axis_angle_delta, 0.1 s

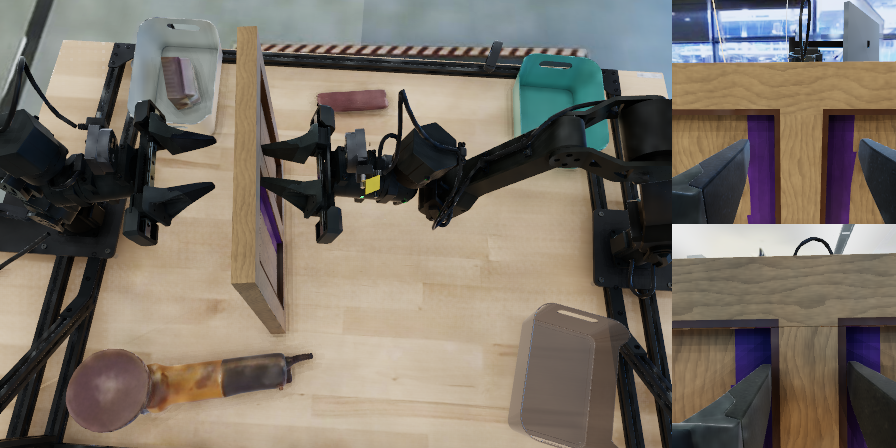R -5 119 270, -11 94 33, 99 12 -1, 36. L -13 189 285, 12 -98 17, -99 -12 0, 56. Camera -276 25 795, 36 1 -93, 6 -100 1

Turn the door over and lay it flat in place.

right position: -0.1 -0.1 1.1; rotation: 1.00 0.09 0.02 3.4; gripper: 0.0
left gripper: 5.6
